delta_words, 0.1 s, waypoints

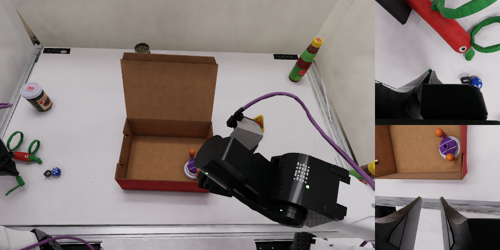R 64 502 169, -24 78 58, 93 37 -10, 28. L -475 656 223, -11 99 9, 74 2 67, 6. Camera 702, 3 86 51, 100 -4 0

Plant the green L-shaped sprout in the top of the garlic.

R left 1 up 1 tipaway 0 open 1 L right 20 up 49 away 1 tipaway 5 ccw 1 tipright 3 close 6
